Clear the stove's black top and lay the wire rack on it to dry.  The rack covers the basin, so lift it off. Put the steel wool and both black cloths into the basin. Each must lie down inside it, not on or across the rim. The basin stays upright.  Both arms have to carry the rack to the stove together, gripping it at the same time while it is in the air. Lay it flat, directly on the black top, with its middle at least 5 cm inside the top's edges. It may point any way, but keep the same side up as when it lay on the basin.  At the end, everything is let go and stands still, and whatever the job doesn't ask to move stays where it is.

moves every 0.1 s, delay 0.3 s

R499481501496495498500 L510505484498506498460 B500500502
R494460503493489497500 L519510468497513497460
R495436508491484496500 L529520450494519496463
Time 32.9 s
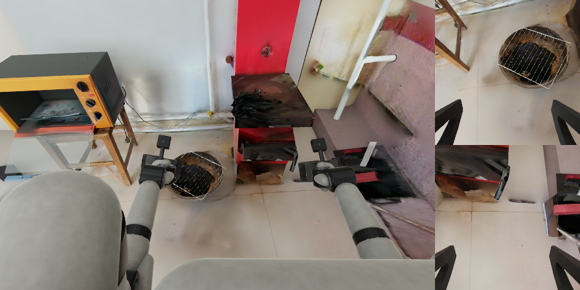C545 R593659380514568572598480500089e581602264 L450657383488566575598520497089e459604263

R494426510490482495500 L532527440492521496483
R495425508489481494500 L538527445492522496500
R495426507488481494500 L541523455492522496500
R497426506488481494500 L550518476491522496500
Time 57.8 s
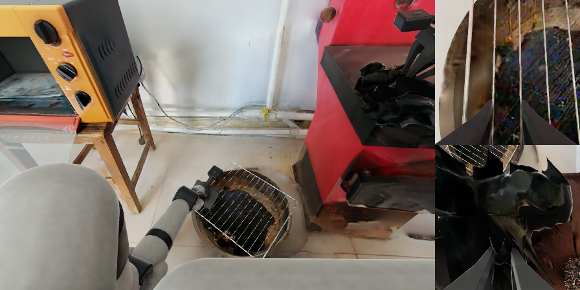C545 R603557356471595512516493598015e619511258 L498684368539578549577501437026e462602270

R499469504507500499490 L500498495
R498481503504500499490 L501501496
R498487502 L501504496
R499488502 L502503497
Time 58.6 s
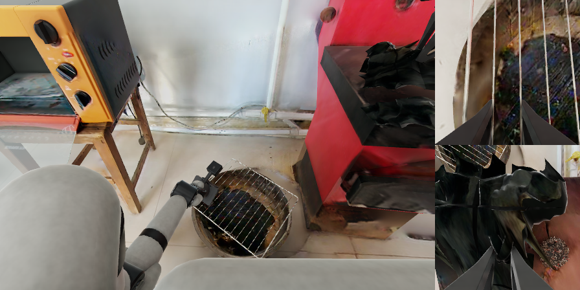C545 R604546357473594520517484597015e618508256 L498680367539578549577501437026e460602268

L500502499
L500502499
L500502499
hold
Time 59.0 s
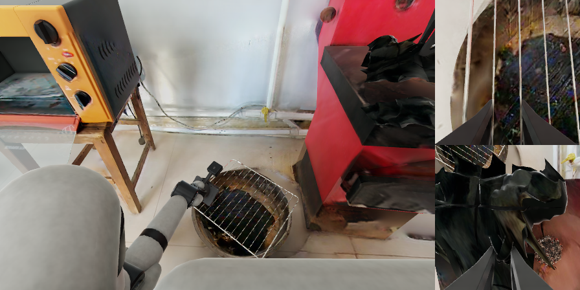C545 R604543358473594521516483597015e618507256 L498680367539578548577501437026e460602268

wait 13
R481500503501500497490 L486501490500494500490
R461499506502501494490 L473501480500488500490
R441498509503500490490 L460504470499484500490
R431501511503500489490 L453505467499482501490
R427502512504500489490 L454504467499482501490
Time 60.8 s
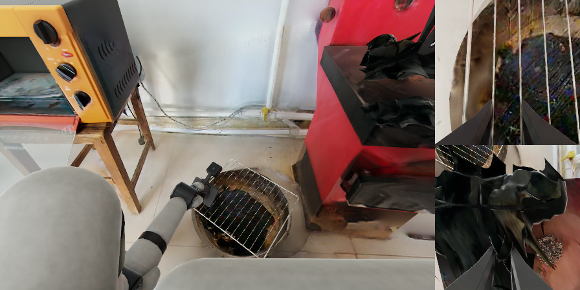C545 R598541358477595523518481596014e617507258 L495680364536578551582500443026e458603262

R427499512505500489490 L457503467500482500490
R430511511504501493490 L458502467500482500490
R431523510504502497490 L458503466500483500490
R446545508504504505490 L458502466499483500490
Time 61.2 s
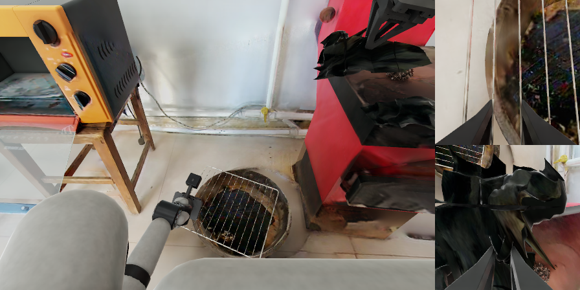C545 R572541363493596528519473595014e611508270 L476681351521579558594500466026e456607246

R458560506504504511490 L458502466499482500490
R471573502502505516490 L458501468500482500490
R479577502502507517490 L458501468500482500490
R480578500501507518490e506580506 L461501468500482500490
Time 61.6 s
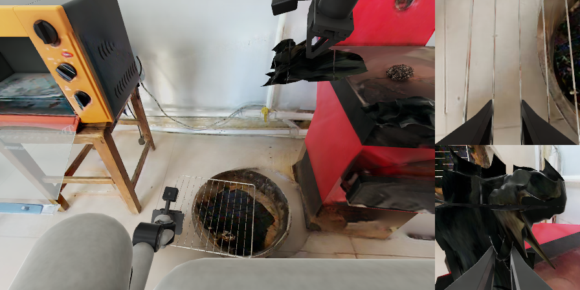C545 R548553367490593536523467591014e605517283 L458681338506579560599500490026e458608232

R477579497500507518490e500581500 L460500469501482500490
R475576495499509517490 L460500470501483500490
R473573494499510516490 L460500471501483500490
R471574490496511515490 L471504480501488500490
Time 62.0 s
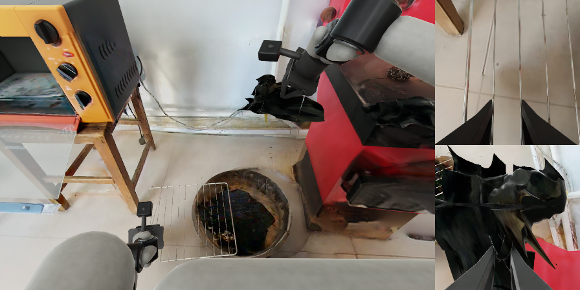C545 R543577369476587542539469586014e607542287 L444682327492580560599501512026e462608223

R472573488495513514490 L481510488501492501490
R473569488494516512490 L492516496501496500490
R475569488493518511490 L496518500e508505509
R473569484490519511490 L497508506e507504508
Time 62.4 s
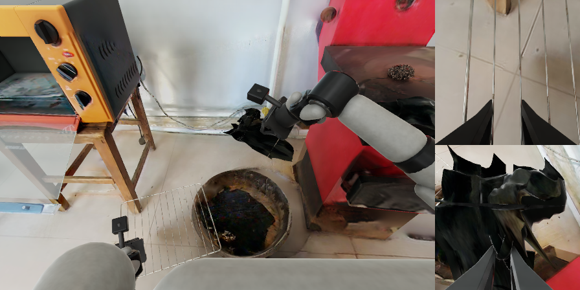C545 R532608366464581546559482579014e599575282 L430684315481580557595501532026e467608218

R474567483490519511490e453545472 L498500507
R473566483490519510490e452536472 L498498505
R472565483490519510490 L499498504
R473564485492517509490 L498498505
